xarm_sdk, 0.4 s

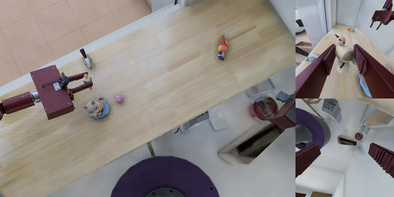R 317 -417 82, 0 1 -100, 63 -78 -1, 92. L 501 213 98, 28 -92 -27, -93 -33 17, 32. Camera 224 45 1044, 19 -3 -98, -13 -99 0
right.set_servo_cartesian([317.3, -416.9, 81.8, -179.6, -0.2, 39.2])
right.set_gripper_position(850)
left.set_servo_cartesian([501.0, 213.3, 97.8, 147.4, -71.4, -39.2])
left.set_gripper_position(295)

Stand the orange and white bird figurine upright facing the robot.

right.set_servo_cartesian([317.3, -417.0, 81.8, -179.7, -0.2, 39.2])
left.set_servo_cartesian([489.1, 227.1, 61.8, 171.1, -82.2, -63.9])
left.set_gripper_position(187)
